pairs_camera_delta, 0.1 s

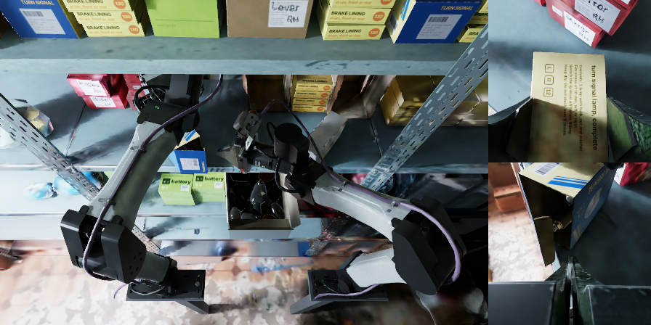R -59 -27 730, -93 -26 27, 36 -79 49, 0. L -210 -122 751, -54 -32 78, 79 -52 33, 72. Camera 679, 1 -52 -85

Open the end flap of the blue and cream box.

R: position x=-15 y=-1 z=+18 rotation rx=-0.9 ry=+0.3 rz=-1.4 | L: position x=+7 y=+5 z=+7 rotation rx=-1.6 ry=+1.5 rz=+0.8 grip=-40
